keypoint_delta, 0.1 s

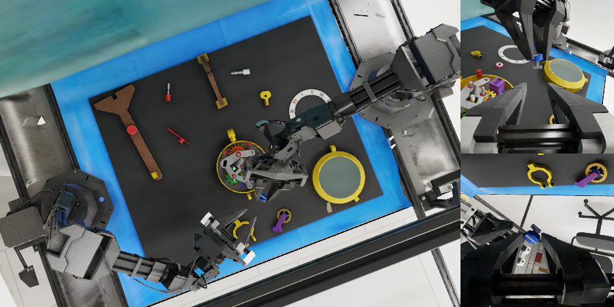R 79 1175 -8, -27 72 -64, 95 29 -8, 19. L 41 1189 -62, 67 14 73, 74 -23 -63, 25. Camera 1361, 0 100 8, 100 0 0

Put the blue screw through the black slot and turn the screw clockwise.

R500500500518505499482495501 L500495501503497497497500503
